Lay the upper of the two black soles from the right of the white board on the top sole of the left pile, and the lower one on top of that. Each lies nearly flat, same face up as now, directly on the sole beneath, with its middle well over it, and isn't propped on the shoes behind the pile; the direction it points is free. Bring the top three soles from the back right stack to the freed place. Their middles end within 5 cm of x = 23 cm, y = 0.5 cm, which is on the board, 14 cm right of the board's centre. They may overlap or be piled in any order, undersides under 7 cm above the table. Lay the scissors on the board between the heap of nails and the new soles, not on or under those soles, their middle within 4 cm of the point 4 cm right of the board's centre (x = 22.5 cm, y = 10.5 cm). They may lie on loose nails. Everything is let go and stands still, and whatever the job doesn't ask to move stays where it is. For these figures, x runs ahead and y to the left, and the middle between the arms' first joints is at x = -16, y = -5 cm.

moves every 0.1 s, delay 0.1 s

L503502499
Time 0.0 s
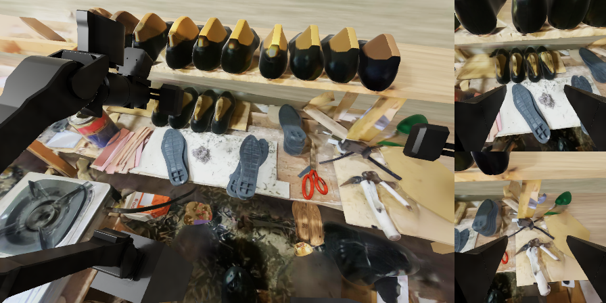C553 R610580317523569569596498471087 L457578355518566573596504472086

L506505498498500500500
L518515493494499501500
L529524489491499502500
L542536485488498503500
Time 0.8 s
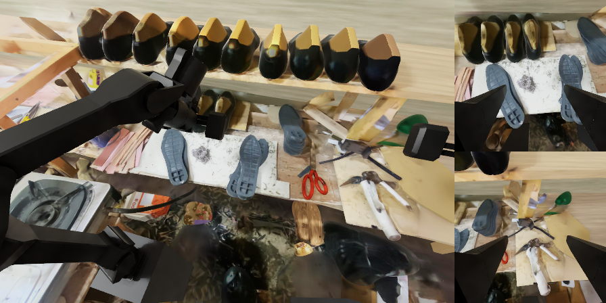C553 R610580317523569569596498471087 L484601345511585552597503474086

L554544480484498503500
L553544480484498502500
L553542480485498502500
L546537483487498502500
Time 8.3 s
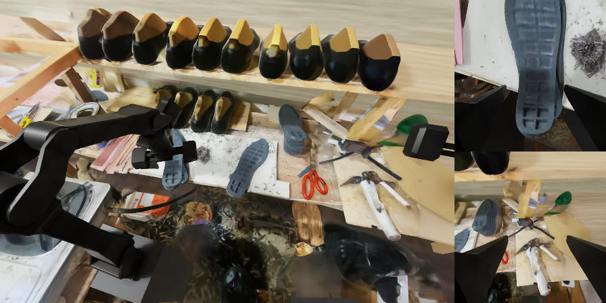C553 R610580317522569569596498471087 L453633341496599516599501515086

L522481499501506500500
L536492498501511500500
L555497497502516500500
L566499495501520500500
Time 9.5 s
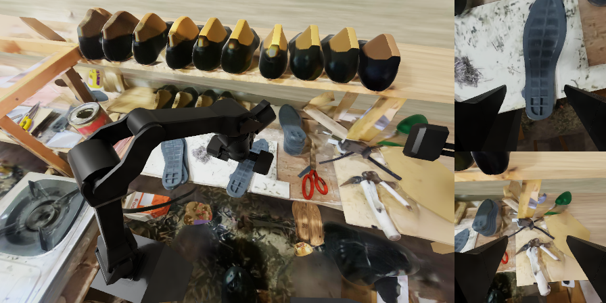C553 R610580317522569569596498471087 L511631337508598518590501456086

L504501499
hold
hold
hold
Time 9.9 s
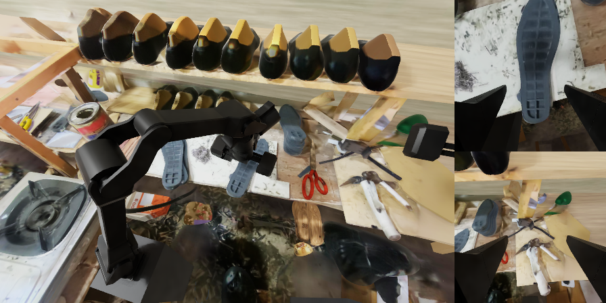C553 R610580317522569569596498471087 L513631337509598519589501454086

hold
L500503500
L500506501
L500516501499499500500
L501524501
L500526501
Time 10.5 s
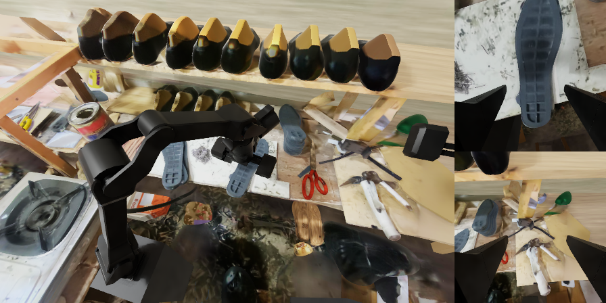C553 R610580317522569569596498471087 L513635337509598519589501454086

L500522500
L500513500
L500507499
L500503500500500500466
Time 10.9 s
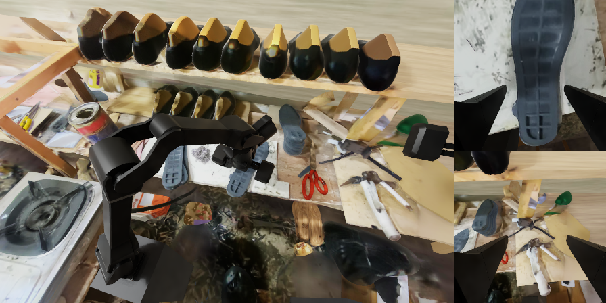C553 R610580317522569569596498471087 L513643338508598518589501454086

L500502500500500500466
L499500500500500500480
L499501499500500500486
L500501499500500500486
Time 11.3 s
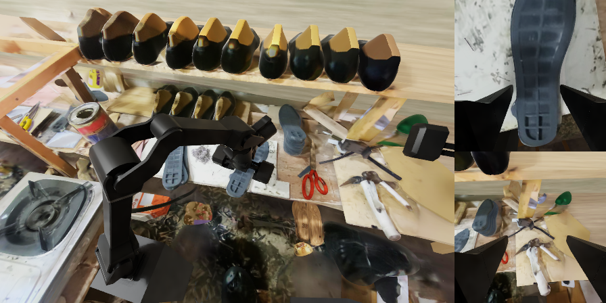C553 R610580317522569569596498471087 L513643338509598519589501454066

L500500500500500500486
L499497500
L499492500
L500481500
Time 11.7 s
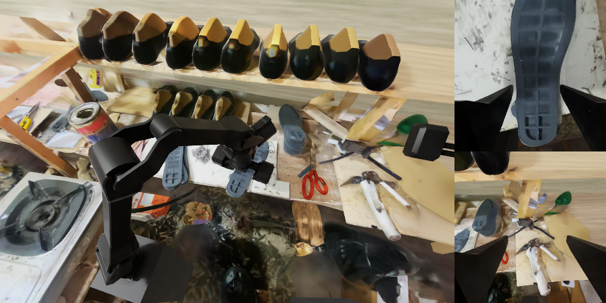C553 R610580317522569569596498471087 L513643337508598518589501454066

L501472500
L501476500
L501485500
L501493500
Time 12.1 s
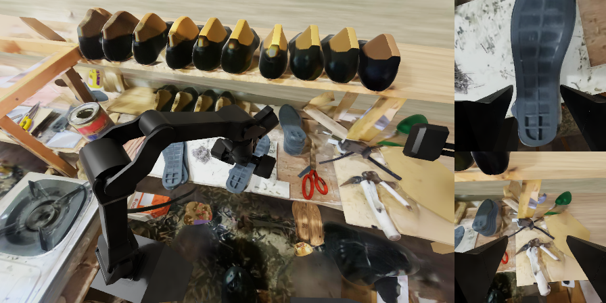C553 R610580317522569569596498471087 L513635337508598518589501454066

L501496500
L501498501
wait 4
L499494498
L499489497
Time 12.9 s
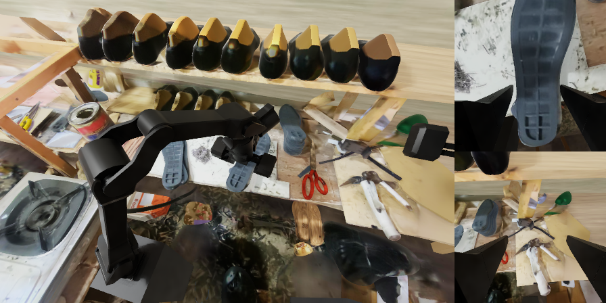C553 R610580317522569569596498471087 L513633337509598518589501454066

L487485493500496500490
L475484489499492500490
L455491487498484501490
L440499489498478501490
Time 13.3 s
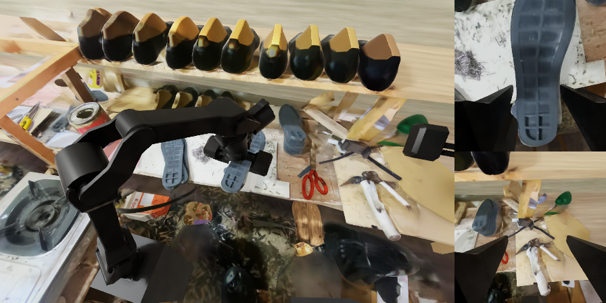C553 R610580317522569569596498471087 L504627333507598518593500463066

L430502496498474501490
L428502501498473501490
L429501506498473501490
L430501507498473501490
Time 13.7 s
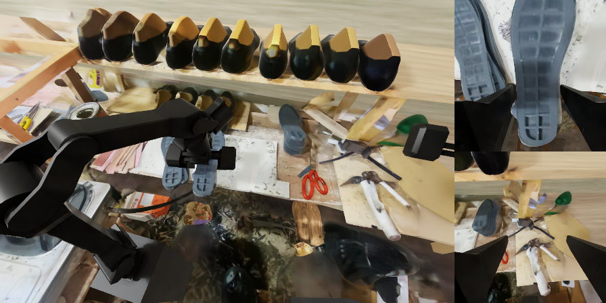C553 R610580317522569569596498471087 L475627333499598517600501500066

L440502512498476501490
L450502515498480500490
L468507517499487500490
L482512516500492500490
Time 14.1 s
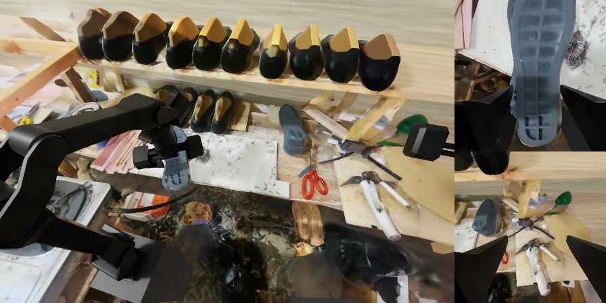C553 R610580317522569569596498471087 L456627337494599515596502527066

L494516510500496500490
L499516506
L500513502
L499509500
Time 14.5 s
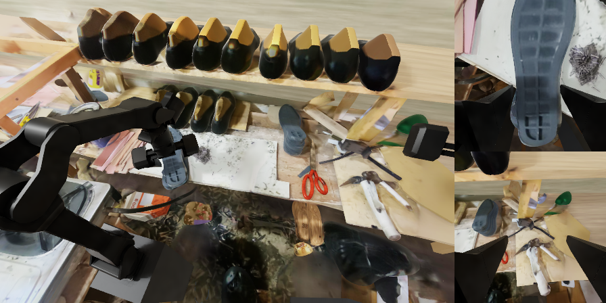C553 R610580317522569569596498471087 L453633341493599515595502532066

L500504499
hold
L500501500499500500520
L499501500499500500520
